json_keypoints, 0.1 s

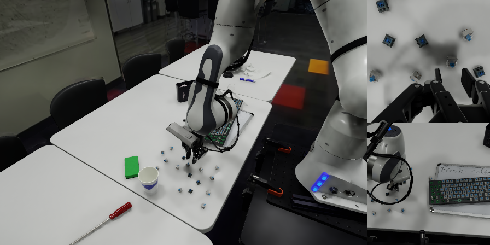R 440 34 38, 5 17 -98, 95 -31 0, 34. Camera 154 567 689, 41 -68 -60, -87 -50 -2
{"arm": {"points": [433.3, 13.4, 156.4, 413.8, 42.3, 38.5, 465.3, 25.4, 38.3]}}

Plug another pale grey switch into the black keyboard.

{"arm": {"points": [436.9, 14.0, 148.7, 418.4, 42.8, 30.5, 469.6, 25.1, 30.6]}}
